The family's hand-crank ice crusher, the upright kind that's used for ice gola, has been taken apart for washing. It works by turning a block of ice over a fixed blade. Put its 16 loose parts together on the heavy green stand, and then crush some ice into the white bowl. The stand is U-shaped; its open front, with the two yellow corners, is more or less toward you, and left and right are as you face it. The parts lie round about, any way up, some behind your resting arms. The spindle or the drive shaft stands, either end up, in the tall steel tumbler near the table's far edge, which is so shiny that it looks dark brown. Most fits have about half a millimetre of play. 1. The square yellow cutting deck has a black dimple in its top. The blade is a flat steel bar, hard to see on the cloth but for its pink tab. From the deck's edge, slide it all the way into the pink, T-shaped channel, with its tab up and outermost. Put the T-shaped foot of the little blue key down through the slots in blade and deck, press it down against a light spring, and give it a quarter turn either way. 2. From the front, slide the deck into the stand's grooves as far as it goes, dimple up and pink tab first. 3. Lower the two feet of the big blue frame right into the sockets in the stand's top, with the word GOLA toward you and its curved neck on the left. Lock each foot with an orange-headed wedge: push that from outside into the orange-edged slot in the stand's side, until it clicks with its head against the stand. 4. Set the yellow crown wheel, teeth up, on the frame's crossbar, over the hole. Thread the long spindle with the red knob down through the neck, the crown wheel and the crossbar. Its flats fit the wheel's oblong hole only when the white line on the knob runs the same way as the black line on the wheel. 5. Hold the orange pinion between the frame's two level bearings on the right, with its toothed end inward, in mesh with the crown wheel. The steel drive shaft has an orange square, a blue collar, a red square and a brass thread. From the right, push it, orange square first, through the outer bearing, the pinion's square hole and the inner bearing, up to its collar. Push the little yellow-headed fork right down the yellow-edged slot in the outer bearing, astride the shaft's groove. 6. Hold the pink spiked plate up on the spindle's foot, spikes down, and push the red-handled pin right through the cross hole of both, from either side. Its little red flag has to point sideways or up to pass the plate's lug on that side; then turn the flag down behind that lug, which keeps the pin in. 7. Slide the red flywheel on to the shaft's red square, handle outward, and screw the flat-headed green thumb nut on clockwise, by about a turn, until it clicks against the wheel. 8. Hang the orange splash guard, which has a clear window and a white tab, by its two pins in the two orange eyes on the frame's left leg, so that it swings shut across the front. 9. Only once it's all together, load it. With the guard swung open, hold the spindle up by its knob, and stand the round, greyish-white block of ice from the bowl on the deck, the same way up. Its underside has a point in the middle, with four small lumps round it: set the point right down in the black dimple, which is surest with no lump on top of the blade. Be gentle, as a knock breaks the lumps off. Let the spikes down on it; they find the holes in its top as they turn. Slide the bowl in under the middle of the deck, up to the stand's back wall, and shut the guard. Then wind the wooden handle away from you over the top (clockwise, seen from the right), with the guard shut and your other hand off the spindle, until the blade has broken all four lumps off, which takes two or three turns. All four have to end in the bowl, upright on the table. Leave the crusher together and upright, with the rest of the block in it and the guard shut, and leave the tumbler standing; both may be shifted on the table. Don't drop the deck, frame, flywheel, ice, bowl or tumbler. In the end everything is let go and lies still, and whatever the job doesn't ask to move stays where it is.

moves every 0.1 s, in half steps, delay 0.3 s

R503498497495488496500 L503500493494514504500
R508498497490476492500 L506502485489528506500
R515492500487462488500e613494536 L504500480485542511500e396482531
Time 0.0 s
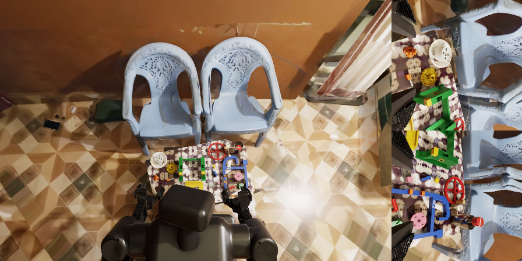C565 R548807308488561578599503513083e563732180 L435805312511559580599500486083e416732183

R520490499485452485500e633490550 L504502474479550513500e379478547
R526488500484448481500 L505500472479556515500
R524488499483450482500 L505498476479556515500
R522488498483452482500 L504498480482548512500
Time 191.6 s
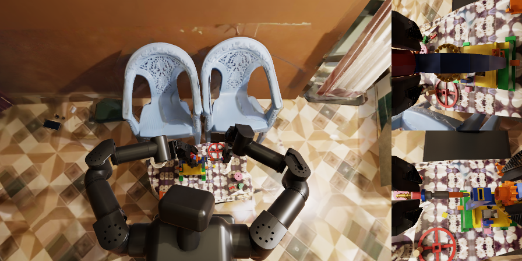C565 R537796343482595475499526597013e595711297 L499794343550587500499500600042e399708308

R499500502 L504504502501498498490
R499500502498500499490 L504508502
R500500500500500500490 L500500500500500500490
L500500500
L500500500
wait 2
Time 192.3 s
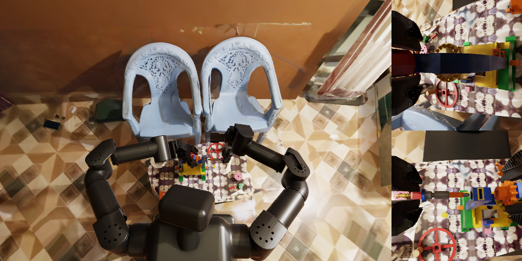C565 R537796343482595474499526597013e595711297 L499794343550587500499500600042e399708308

R500500500502500501490 L500500500500500504490
R499500502504500500490 L500500500501500509490
R499500502509500499490 L502498501502500516490
R499500502513500501490 L504498500503500519490
R498500499513500501490 L506498500502500520490
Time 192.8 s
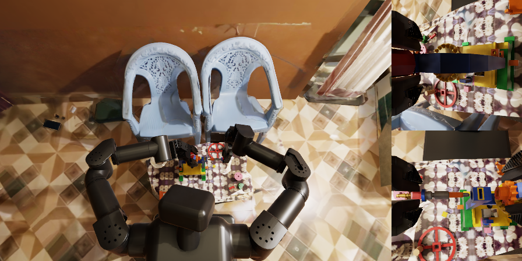C565 R537796343482595476499525597013e596711297 L498794343548588500499500600042e401707309

R498498499511500500490 L504498500502502520490
R498498499511500500490 L504500500505502519490
R500498500511500500490 L504502500508502518490
R499500497506500500490 L505502498506502518490
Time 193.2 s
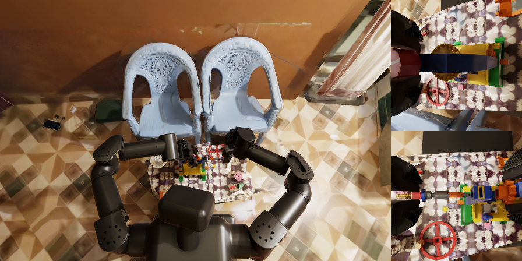C565 R537796344482597484500517599013e598711295 L498794343535594502499499600042e408705313

R498500499504500500490 L505502498503502514490
L503500499503502510490
L501502498501502507490
hold
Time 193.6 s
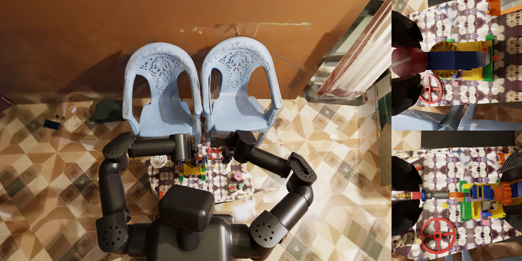C565 R536796344482598490500511599013e600711293 L498795344523597505500494600042e417704316

L503500497
hold
L502500496
L502500496
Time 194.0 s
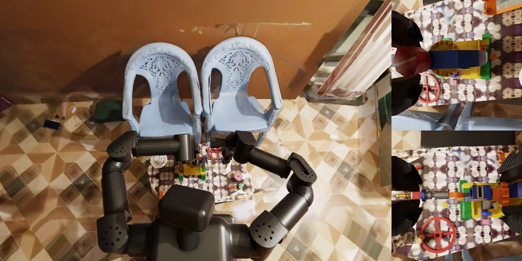C565 R536796344482598490500510600013e600711293 L499795344519598507501493600042e421703317

L502500496
L502500496
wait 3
R499500497 L500500496
R500500496503500499490 L500502494502500501490
R495500496 L502504496
R489500495 L500506494503500499490
R486500498 L502504496
R481500499 L499506497e499484502
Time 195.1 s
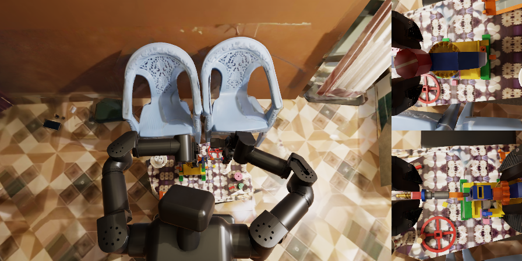C565 R536796343482598491501509600013e600711293 L499795343518598507502493600042e421703317

R486500498 L495504502e498480504
R500500500 L500500500
R500500500 L500500500
hold
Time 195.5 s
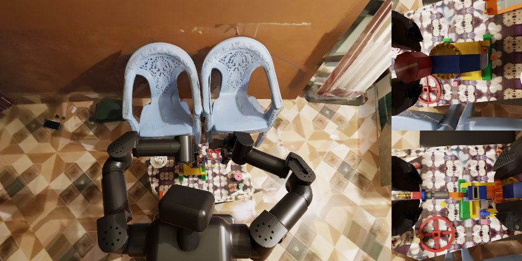C565 R534796343483598492500508600013e599712293 L499796342519598508502492600042e421703317

hold
hold
hold
hold
